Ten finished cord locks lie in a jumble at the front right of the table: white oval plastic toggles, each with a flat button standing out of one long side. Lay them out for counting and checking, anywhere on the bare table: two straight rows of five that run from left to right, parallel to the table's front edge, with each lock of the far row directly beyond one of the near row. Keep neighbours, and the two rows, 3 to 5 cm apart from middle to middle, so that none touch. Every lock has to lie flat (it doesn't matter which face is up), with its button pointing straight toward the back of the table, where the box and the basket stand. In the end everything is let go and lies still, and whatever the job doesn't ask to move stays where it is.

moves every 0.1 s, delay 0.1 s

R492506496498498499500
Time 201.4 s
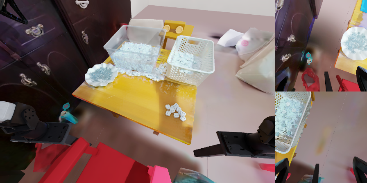C554 R614534334499588547600505494098 L393539348504591542600500490098

R484511493497497498500
R466523484494493497500
R452529476492491495500
R442536470491490494500
R439540468490491493500
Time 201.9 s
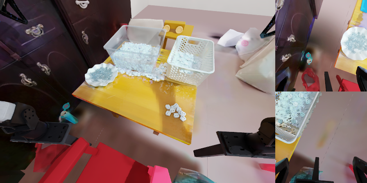C554 R601544329496593537600502507098 L393539348504591542600500490098

R440544468489492493500
R441544470489493494500
R441544471489494495500
R439545473489495496500
R436547473489494496500
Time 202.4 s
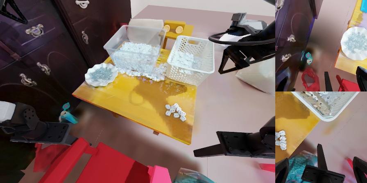C554 R573562314497598518595497532098 L393539348504591542600500490098

R434548472489493498500
R435545473489493499500
R437542473489493501500
R450532479491495502500
R461523484493497503500
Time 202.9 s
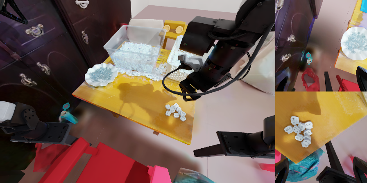C554 R546584301502600501587498550098 L393539348504591542600500490098

R478510492496500503500
R487502496498501503500
R493497498
R496496498
R498496497
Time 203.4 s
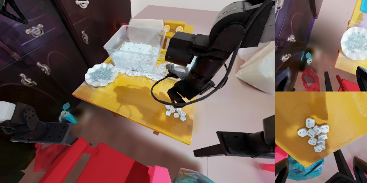C554 R541587300500600498587501550098 L393539348504591542600500490098

R498497497
R498497498
R499497498
R501498499
R502500499
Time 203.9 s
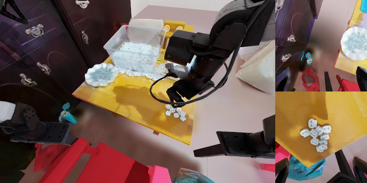C554 R540586300498600498587503549098 L393539348504591542600500490098

R502500499
hold
hold
hold
hold
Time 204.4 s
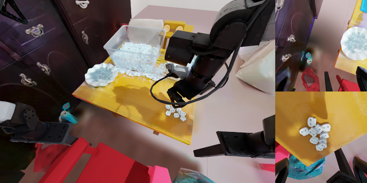C554 R540586299499600497587502549098 L393539348504591542600500490098

R501503499501505501460
R502506498503511502460
R506514495506524505461
R510520493509534508482
R511522493512545513490
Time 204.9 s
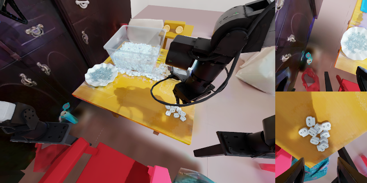C554 R542589297498600499592502539046 L393539348504591542600500490098

R507523497515552517500
R504523500515554520500
R502522503514554522500
R498515506511545520500
R496509508510536518500
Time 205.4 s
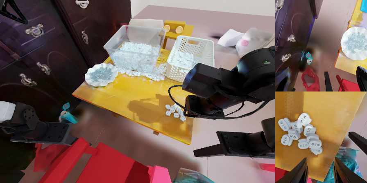C554 R548599291488598515598514485041 L393539348504591542600500490098

R494503511508524513500
R496501510506515508500
R498500509505508505500
R501500507504505502500
R502501506504503501500
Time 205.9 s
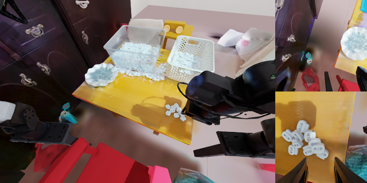C554 R546601291481595523589526464041 L393539348504591542600500490098

R503501506504502501500
R503501505503501500500
R502500503
R501500502
R501500501
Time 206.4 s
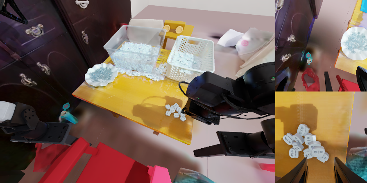C554 R547601293481595526588528462041 L393539348504591542600500490098

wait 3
R502502503500500500500
R504503506501500501500
R501507507
R498508507501500502500
R493510504
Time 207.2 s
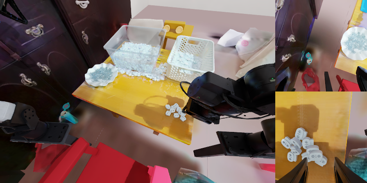C554 R548602294481594528588529462041 L393539348504591542600500490098

R493513502
R492512501
R491510500
R492505500
R495503500
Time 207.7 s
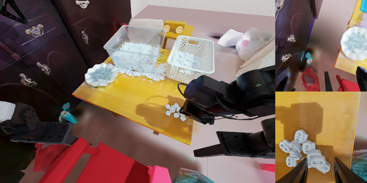C554 R546606295480594528587530462041 L393539348504591542600500490098

R497502500
R497502499
R498502499
R499502499
R499502499
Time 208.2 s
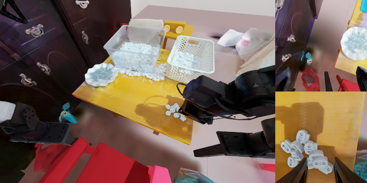C554 R546606295480594528587531462041 L393539348504591542600500490098

hold
hold
hold
hold
hold
R499499500500500500477
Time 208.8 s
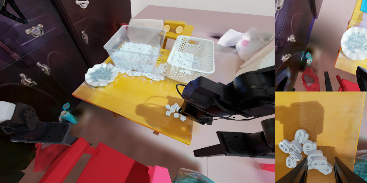C554 R546607295480594528588530462041 L393539348504591542600500490098

R499499500500500500477
R499499500500500500488
hold
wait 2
R498492501500500500506
R498485501
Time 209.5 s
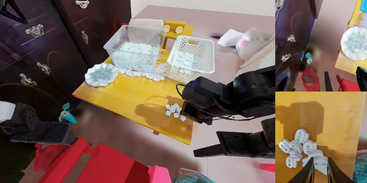C554 R545607295480594528588530462022 L393539348504591542600500490098

R498476501
R500471500500499499500
R497477500501488495500
R493487500502478491500
R484497501503462484500
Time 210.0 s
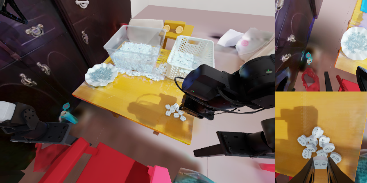C554 R542598296478593529589531466022 L393539348504591542600500490098

R475502501503449480500
R466502502503438479500
R462501502502431479500
R461501501501427479500
R462502500500425479500
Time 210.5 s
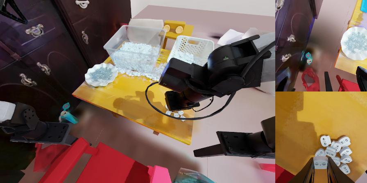C554 R527597300486597521594506533022 L393539348504591542600500490098

R464503499499424480500
R465503498498424481500
R466503498496423482500
R466503497495423483500
R467504497494422484500
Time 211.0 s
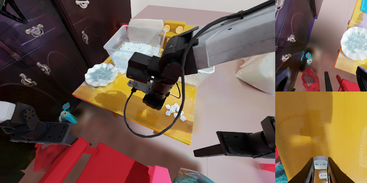C554 R510597303492599513542491590022 L393539348504591542600500490098

R469505496493422485500
R471510495492422486500
R472515494491422486500
R480522492491425487500
R487526491491428489500
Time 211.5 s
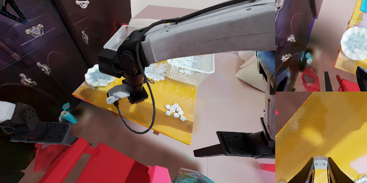C554 R492599308497600507455492589022 L393539348504591542600500490098

R500526488492441491500
R505524488492453493500
R506519488493470496500
R506518489493482497500
R506516489493490497500
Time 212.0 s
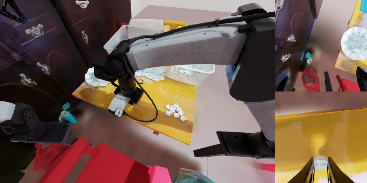C554 R489605308503600505413500549022 L393539348504591542600500490098

R505514490494494497500
R505512490494496497500
R505511490494497497500
R505510490494497498500
R505510490494497498500
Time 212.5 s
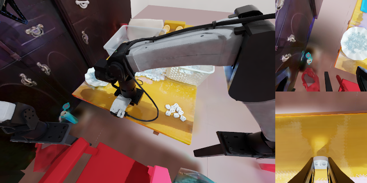C554 R489607308503600504410501544022 L393539348504591542600500490098

R505509491494498498500
R504507494496499498500
R503504496497499499500
R503502498
R503500499
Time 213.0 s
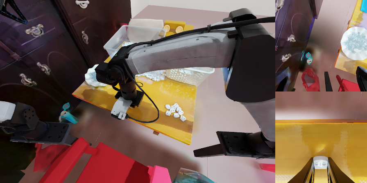C554 R489609306504600500409504542022 L393539348504591542600500490098

R503500499
R503500500
R503500500
R503500499
R503500499
R502500499
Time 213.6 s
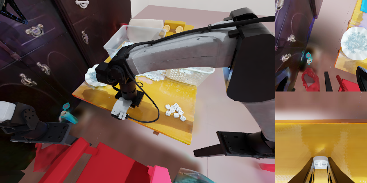C554 R490609305504600499409504542022 L393539348504591542600500490098

R502500500
hold
hold
R501500500500500499514
R501500500500500499512
R500499501501500500507
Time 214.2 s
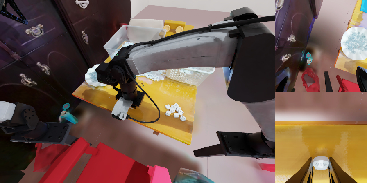C554 R491609305505600498409505541030 L393539348504591542600500490098

R496499503
R496499504
R495499504
R494491504
R494483504
R494469504502501501500
R497460503502502500500
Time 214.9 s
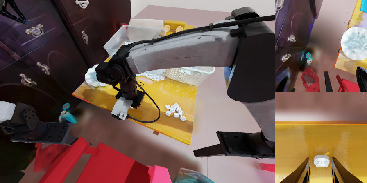C554 R489606305504600498409504541034 L393539348504591542600500490098

R507466501501514499500
R518477498500526497500
R529486495500546497500
R529482495501560499500
R526476497504572503500
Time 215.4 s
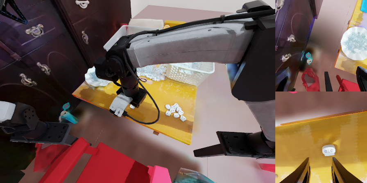C554 R495602303510599495422511562034 L393539348504591542600500490098

R520476500507580506500
R520481502507584506500
R520484503507586505500
R519485504507587505500
R519486504507588505500
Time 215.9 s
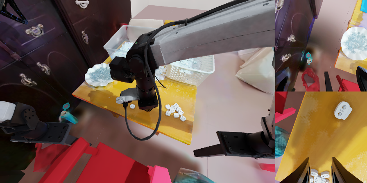C554 R508600299509599493503506600034 L393539348504591542600500490098

R520485504507588505500
R519485503507588506500
R520486503507588505500
R520487502507588505500
R519491502506587505500
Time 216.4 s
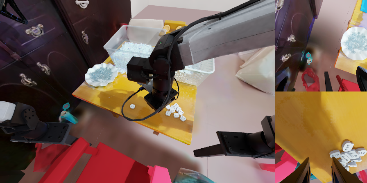C554 R520599297506600494586498550034 L393539348504591542600500490098

R520496502506586505500
R517500503506578505500
R513503504506570505500
R504501506506550505500
R498499507505534506500
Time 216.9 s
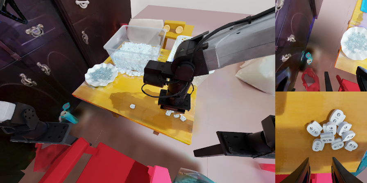C554 R530602295505600495593494462034 L393539348504591542600500490098

R494495508505520506500
R495493508504512505500
R495491507504508505500
R496491507504505504500
R496491507504504504500
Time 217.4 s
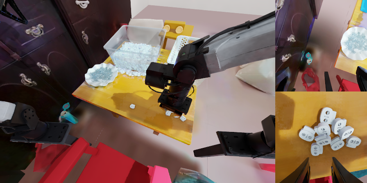C554 R530603295503600497583496444034 L393539348504591542600500490098

R497491506504503504500
R498492506503503503500
R499495505502502502500
R501499504
R501500502
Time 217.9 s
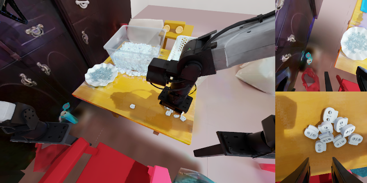C554 R529601296499600499581500441034 L393539348504591542600500490098

hold
hold
hold
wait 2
R501504500
R503508499
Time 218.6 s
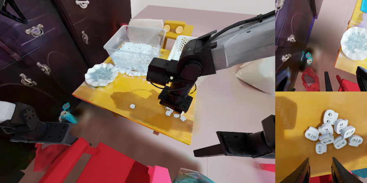C554 R529601297499600499581501441034 L393539348504591542600500490098

R503516500
R501521501
R498521502
R495520503
R496516502
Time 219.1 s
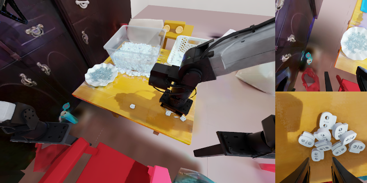C554 R531606296498600500581501441034 L393539348504591542600500490098

R498512502
R500509501
R501508500
R502508500
R502508500
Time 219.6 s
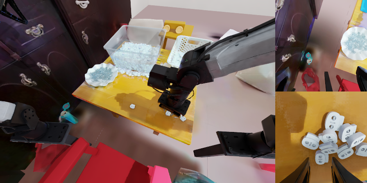C554 R529608297497600500581503441034 L393539348504591542600500490098

R502507499
R501505500
hold
hold
hold
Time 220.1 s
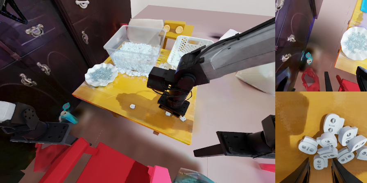C554 R530609297499600499581501441034 L393539348504591542600500490098

hold
R500500500501499500480
R500499500501500500480
R500499500501500500489
hold
hold
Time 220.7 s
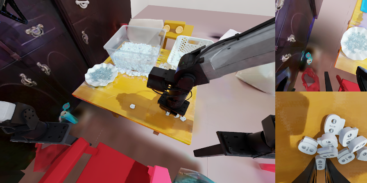C554 R530610297499600500581501441016 L393539348504591542600500490098

hold
R499492499
R498484500
R498471500500499500500
R496459502
R486461506500488502500
R481469509500477501500
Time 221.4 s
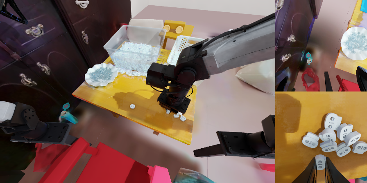C554 R528602298499600500582501443016 L393539348504591542600500490098

R468483514500459500500
R460494518499445497500
R452501522499434497500
R449501524499427497500
R450502523499424498500
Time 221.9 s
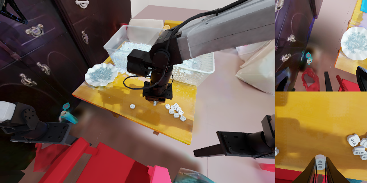C554 R510599306498600499600502500016 L393539348504591542600500490098

R452505523499422498500
R463513517499425497500
R472518513499427497500
R488520506499441496500
R495518502498453498500
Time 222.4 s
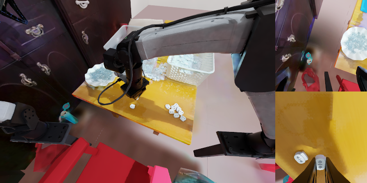C554 R494604314500600498570502571016 L393539348504591542600500490098

R499513500498470499500
R497510500499483501500
R497509500499491501500
R498508500499496501500
R497506500499497501500
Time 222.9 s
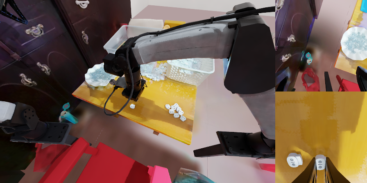C554 R494608314502600498544501590016 L393539348504591542600500490098

R498505500
R498504499
R498505499
R498504499
R499504499
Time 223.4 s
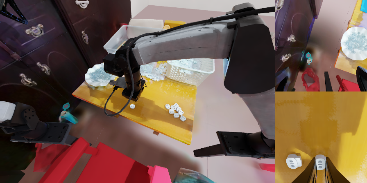C554 R493608314502600498543501590016 L393539348504591542600500490098

R499503499
hold
hold
hold
hold
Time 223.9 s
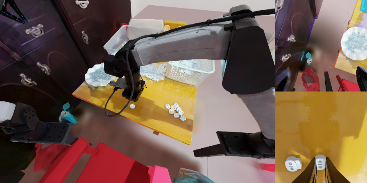C554 R493609314502600498542501591016 L393539348504591542600500490098

R500499500499501500518
R500499500500501500518
R500499500500500500510
hold
R499498500
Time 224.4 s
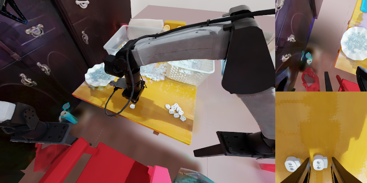C554 R493610314502600497543502590033 L393539348504591542600500490098

hold
R498490500
R497482501
R499470500500501500500
R502462498
R519469490502512496500
R534476484505522493500
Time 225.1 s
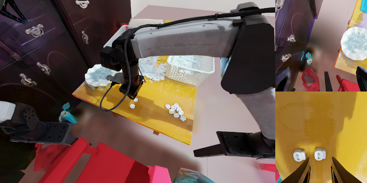C554 R492602315500600498543502590033 L393539348504591542600500490098

R556483474511539491500
R562480472519551493500
R564482469527560497500
R560488473533564501500
R554497480534560503500
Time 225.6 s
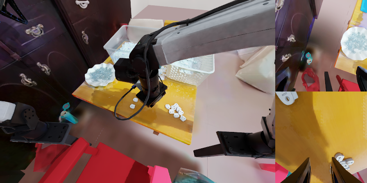C554 R517600302519598505579482559033 L393539348504591542600500490098

R547503486533555505500
R528502495526540507500
R514500501520527507500
R502494506515516507500
R499492506511509506500
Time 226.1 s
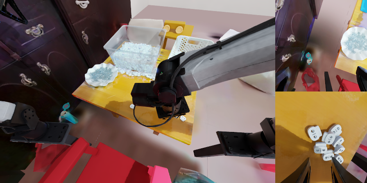C554 R532604295527594520596471505033 L393539348504591542600500490098

R501491504508504504500
R502491503507502503500
R502490503506500502500
R502490503506500502500
R502491503505499501500
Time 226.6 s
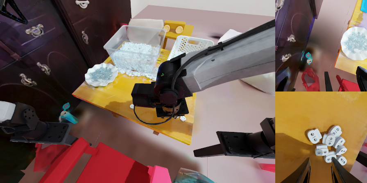C554 R531603296525594524597475498033 L393539348504591542600500490098

R502495502
R502499501
R502501500
R502501499
hold
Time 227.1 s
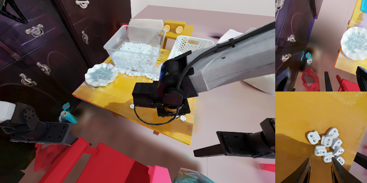C554 R532601297524593527597475498033 L393539348504591542600500490098

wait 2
R505503502498499503505
R509505505496499507505
R507509506495498510500
R499510506495497514500
R491514504496497513500
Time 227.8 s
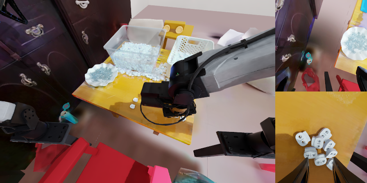C554 R537603297522594526597478499037 L393539348504591542600500490098

R488516501496497510500
R484513500497498507500
R484511500498499506500
R488509500498499504500
R491509500497499502500
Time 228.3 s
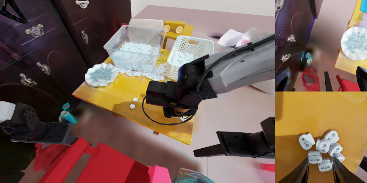C554 R535606297513596526599486501037 L393539348504591542600500490098

R494508500497500501500
R495508499497500501500
R495507499497500501500
R495506499497500501500
R496505499
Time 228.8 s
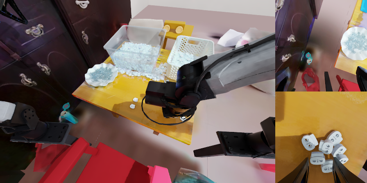C554 R535608297513596525599486501037 L393539348504591542600500490098

R496503500
R496500501
R497499502
R498499502
R499499502
